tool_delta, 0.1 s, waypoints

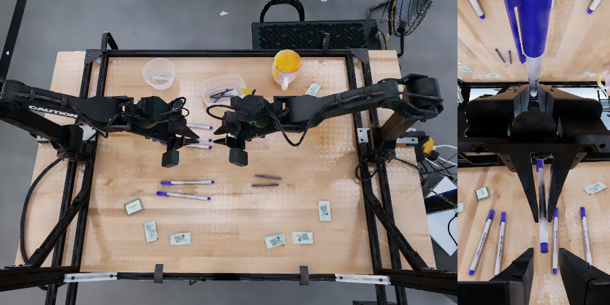R -35 809 307, -79 62 1, 2 1 100, 20. L -100 826 306, 76 65 -1, 2 0 100, 8. Camera 972, -1 95 31, 100 1 0

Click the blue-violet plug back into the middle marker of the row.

R500500500499499500501 L512495516500500499492
